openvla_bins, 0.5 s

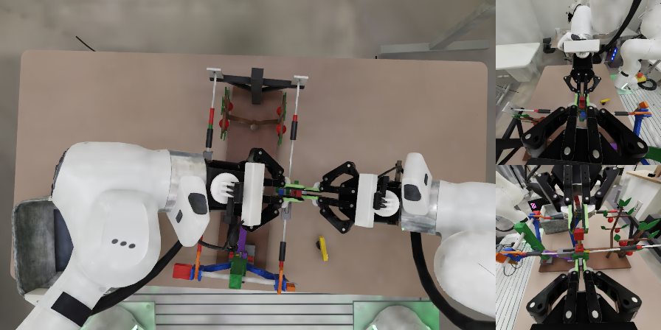R 115 53 643, -85 -7 52, 8 -100 0, 10. L 76 47 562, 89 12 44, -12 99 -2, 15. Camera 852, -2 -2 -100

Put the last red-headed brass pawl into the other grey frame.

128 128 128 128 128 128 0 128 128 133 128 128 128 0
